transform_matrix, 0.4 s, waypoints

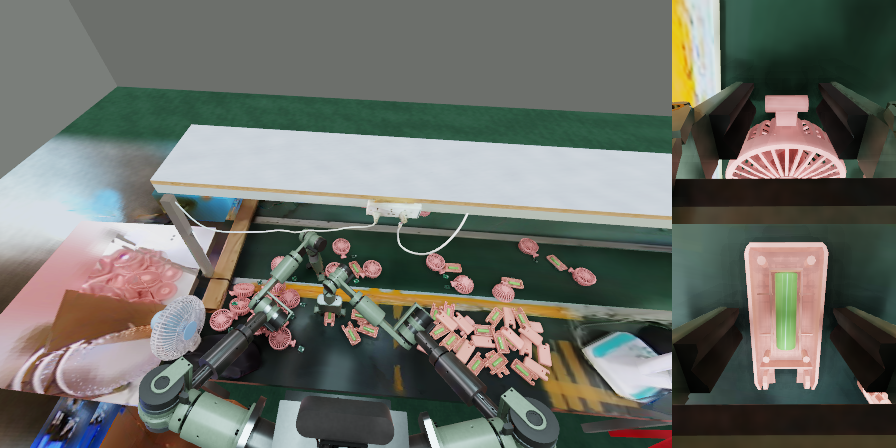R 444 64 16, 10 0 -99, -1 -100 0, 60. L 642 119 24, 5 -19 -98, 97 24 1, 43. Camera -57 21 1251, 64 3 -77, 8 -100 2
right matrix: 0.995 -0.008 0.104 0.444 -0.009 -1.000 0.003 0.064 0.104 -0.004 -0.995 0.016; gripper: 0.060
left matrix: -0.234 0.971 0.052 0.642 0.953 0.240 -0.187 0.119 -0.194 0.005 -0.981 0.024; gripper: 0.043

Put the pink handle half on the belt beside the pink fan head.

right matrix: 0.995 -0.010 0.103 0.443 -0.010 -1.000 0.000 0.059 0.103 -0.001 -0.995 0.062; gripper: 0.061
left matrix: -0.184 0.982 0.038 0.630 0.968 0.188 -0.168 0.127 -0.173 0.006 -0.985 0.077; gripper: 0.044
